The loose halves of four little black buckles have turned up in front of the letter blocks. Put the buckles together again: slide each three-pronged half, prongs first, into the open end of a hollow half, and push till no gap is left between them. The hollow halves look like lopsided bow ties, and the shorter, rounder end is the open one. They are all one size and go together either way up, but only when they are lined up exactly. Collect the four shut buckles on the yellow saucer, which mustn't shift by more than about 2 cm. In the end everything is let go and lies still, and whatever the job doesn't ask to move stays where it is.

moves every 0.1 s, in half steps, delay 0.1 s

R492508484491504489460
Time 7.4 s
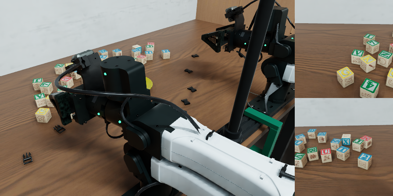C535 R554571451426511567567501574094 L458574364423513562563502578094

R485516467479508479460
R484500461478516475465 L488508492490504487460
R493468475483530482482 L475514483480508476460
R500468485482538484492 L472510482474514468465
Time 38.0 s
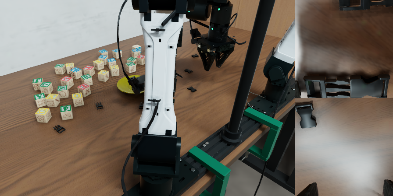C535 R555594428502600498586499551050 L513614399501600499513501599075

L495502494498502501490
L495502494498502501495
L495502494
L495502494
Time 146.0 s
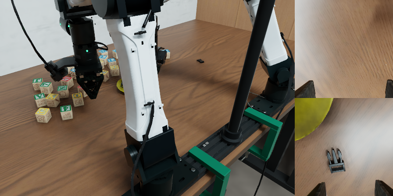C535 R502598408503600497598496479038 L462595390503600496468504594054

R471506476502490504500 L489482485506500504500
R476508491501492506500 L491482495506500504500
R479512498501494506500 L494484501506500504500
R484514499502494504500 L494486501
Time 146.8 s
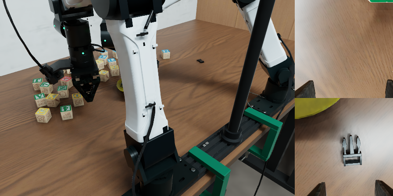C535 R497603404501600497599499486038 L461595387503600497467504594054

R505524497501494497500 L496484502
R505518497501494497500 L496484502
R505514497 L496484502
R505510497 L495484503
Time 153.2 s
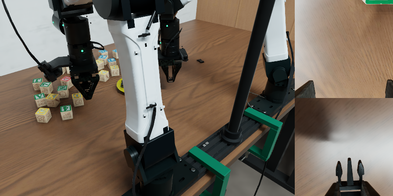C535 R523604428507600497599493508018 L460593387501600499466501594054

R538470558501480513490
R548470570501480511490
R531470554503484512490
R531472552503482512490
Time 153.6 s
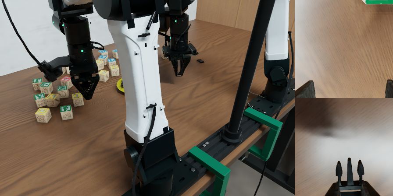C535 R530604436507600496599494514018 L460593387501600499466501594054

R537472556503480512490
R548472570503480512490
R533472553503482512490
R533472553503480512490
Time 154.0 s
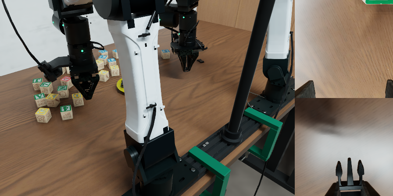C535 R537604445506600496598495520018 L460593387501600499466501594054

R538474558505480511490
R547474569505480511490
R533474553505482511490
R533474553505480511490
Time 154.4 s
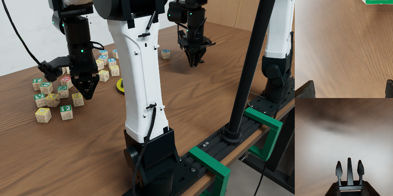C535 R545604454506600495596496527018 L460593387501600499466501594054

R540474559505480511490
R550474570505480511490
R533476553507482510490
R529480553507480510490
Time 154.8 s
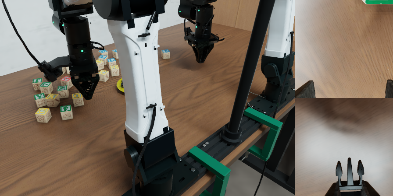C535 R553603462505600495594497533018 L460593387501600499466501594054

R528484555506480508490
R532486560506484508490
R523488555506484508490
R512486550506486508490
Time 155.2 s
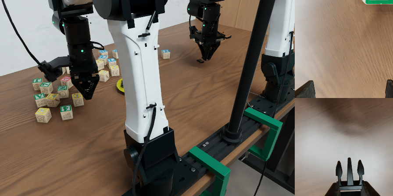C535 R561604469504600495591498541018 L460593387501600499466501594054

R504490542506490508490
R500496538506492508490
R497498532506494508490
R497498528506496508490
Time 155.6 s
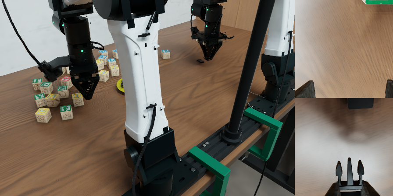C535 R562606472504600495589499545018 L460593387501600499466501594054

R498498525505496506490
R501500522504498505490
R503502521503498505490
R504500518503500505490
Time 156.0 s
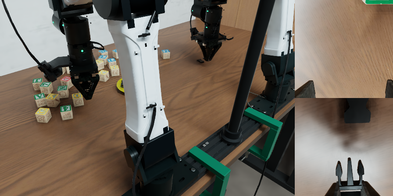C535 R562607474503600496588499547018 L460593387501600499466501594054

R502496514
R501494511
R500492509
R500492509
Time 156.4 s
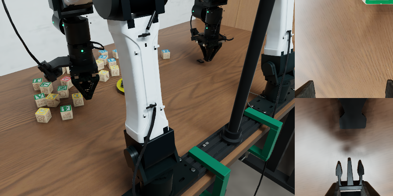C535 R563608475503600497588499547018 L460593387501600499466501594054

R500492509
R500492509
R500492509
R498492510
R497492508
R494492507
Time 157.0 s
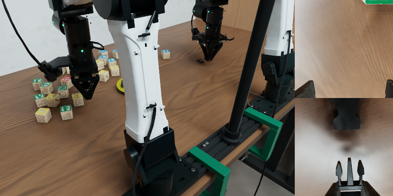C535 R564608475503600497588499547018 L460593387501600499466501594054

R494494505
R494492505
R494492505
R495494504
R497504499498504501490
R499514494495506498490
R499514494493506499490
R498520496496506500490
R497518499
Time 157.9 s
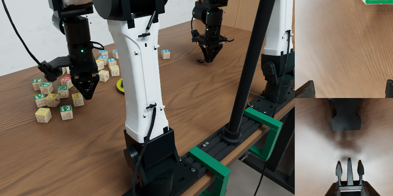C535 R564610475504600495589499546018 L460593387501600499466501594054

R497516497
R500520491
R500522491
R500518491
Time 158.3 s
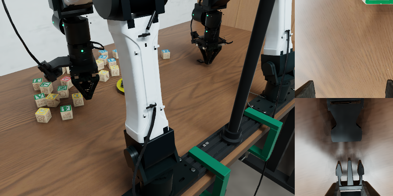C535 R564612476503600496589499546018 L460593387501600499466501594054

R500516491
R498514492
R498514492
R500512491
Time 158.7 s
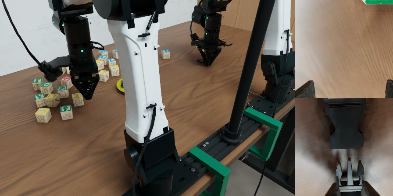C535 R564614476503600496589499546018 L460593387501600499466501594054

R500510491
R500508491
R500508491
R500508491
R500508491
R500508491
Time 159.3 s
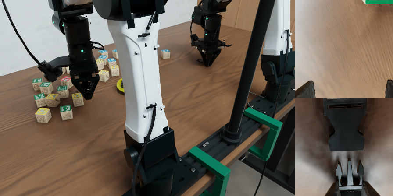C535 R564615476503600496589499546018 L460593387501600499466501594054

R500508491
R500508491
R500506491
R500506491
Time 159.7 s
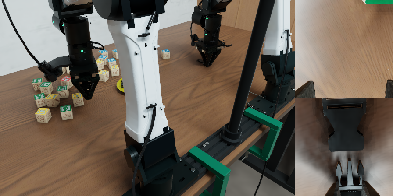C535 R563615476503600496589499545018 L460593387501600499466501594054

R500508491
R500508491
R500506491
R500512491
R500516491
R500514491
R500514491
R497514493497500503490
R491512495498500505490
R488512499501500506490
R489512501501500506490
R490512502501500506490
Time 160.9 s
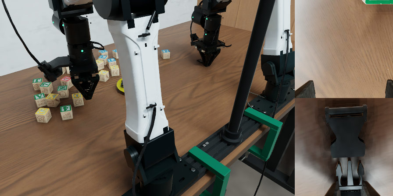C535 R563615477502600498589500545018 L460593387501600499466501594054

R488512503501500506490
R487512506503500505490
R486512509503500507490
R485512511503500507490
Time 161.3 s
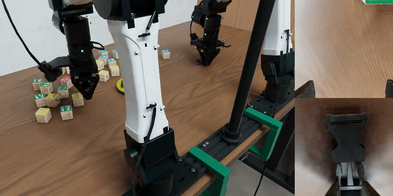C535 R562615478500600499590500545018 L460593387501600499466501594054

R485512511503500507490
R484510512505500506490
R483510515506500508490
R483510515505500506490
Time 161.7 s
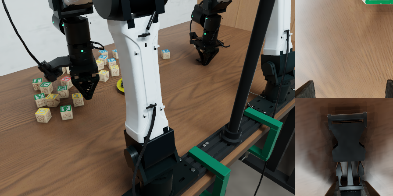C535 R561615480499600503590500544018 L460593387501600499466501594054

R484510514505500506490
R486510509503500505490
R488510503
R493512494
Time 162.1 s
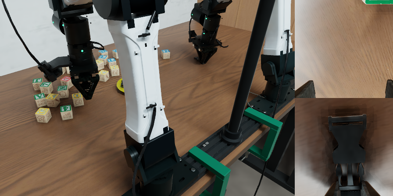C535 R560615483496600507590500544018 L460593387501600499466501594054

R494512496
R495512494
R494512496
R495512494
R495512494
R495512494
R495512494
R495512494
R495512494
R493512494
R497506497
R499502498
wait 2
R497502499496500502534
R497502499496500502534
R500502500496500502524
R505504502
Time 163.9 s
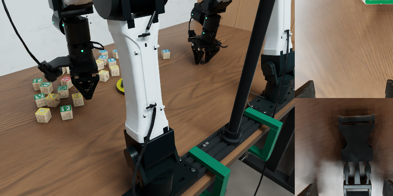C535 R558615482493600506590503544050 L460593387501600499466501594054

R505504502
R507504501
R508490503
R507478501
R502472514495500494531
R492466530494498492531
R481464550496498491514
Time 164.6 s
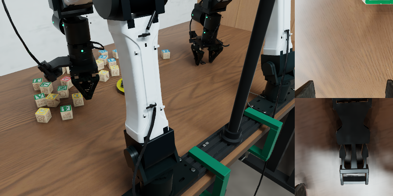C535 R560614480497600500590503543074 L460593387501600499466501594054

R480466553496498491500
R485474540499498494500
R489480529504454498500
R495482518506408499500
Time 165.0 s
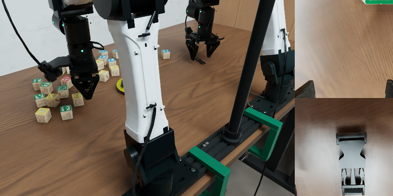C535 R557611486500600495589502545080 L460593388501600499466501594054

R496484515504372500500
R496484515504354500500
R494484516505344502500
R494484516505340502500
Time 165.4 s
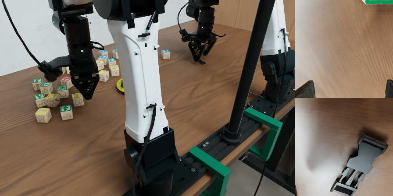C535 R557611486501600496552503585080 L460593388501600499466501594054

R494484516505338502500
R493484514505338502500
R493492514505382502500
R493500514504426500500
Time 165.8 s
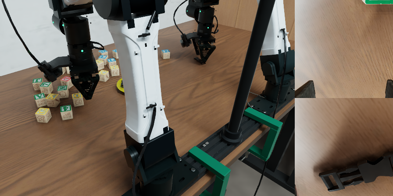C535 R557611486502600497480504598080 L460593388501600499466501594054

R494506511504462500500
R495510509502478499500
R498508505502488499500
R499510503501492497500
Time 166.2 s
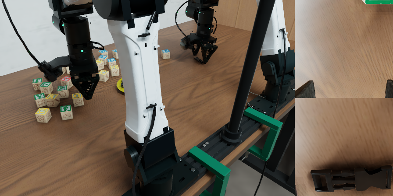C535 R557612487501600498460502592080 L460593388501600499466501594054

R500510500501494497500
R501512497
R502512495
R501510497
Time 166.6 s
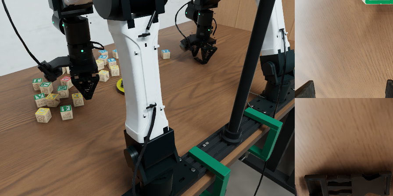C535 R557614487501600499459501591080 L460593388501600499466501594054

R500506496
R501504497
hold
R501502497
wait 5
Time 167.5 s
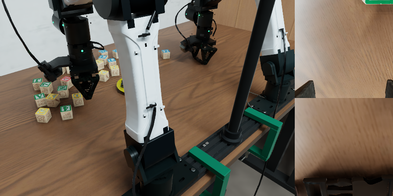C535 R557615487502600499458501591080 L460593388501600499466501594054

hold
hold
hold
hold
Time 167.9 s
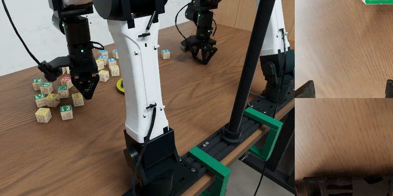C535 R557615487502600499457501590080 L460593388501600499466501594054

R500504496498504501500
R498506496498506501500
R500508496498506501495
R500508496500504500495
R500508496497504499490
R501508493497504499490
R501508493497504499491
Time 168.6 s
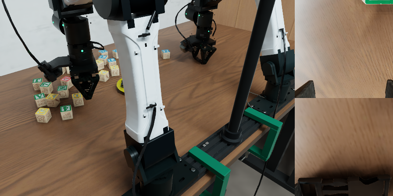C535 R557615488501600501457500590070 L460593388501600499466501594054

R502508490497504499495
R502506490496504500500
R504508489495504498500
R502506490496504500500
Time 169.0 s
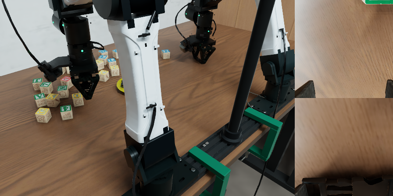C535 R557615488501600501457500590064 L460593388501600499466501594054

R500506491
R500506491497504499495
R502506490497504499495
R502506490497504499494
R502506490496504500495
R502506490496504500500
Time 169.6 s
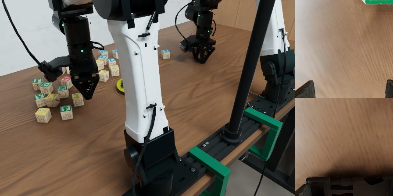C535 R557615488501600501457500591057 L460593388501600499466501594054

R502506490496504500500
R502506490496504500500
R502506490
R500506491497504499495
R500508491497504499495
R502506490496504500492
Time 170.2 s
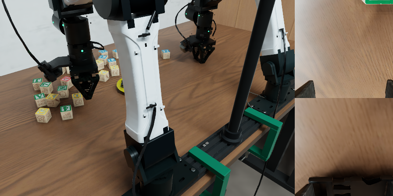C535 R557615488501600501458500591053 L460593388501600499466501594054

R502506490496504500494
R500506491
R500506491
R500506491
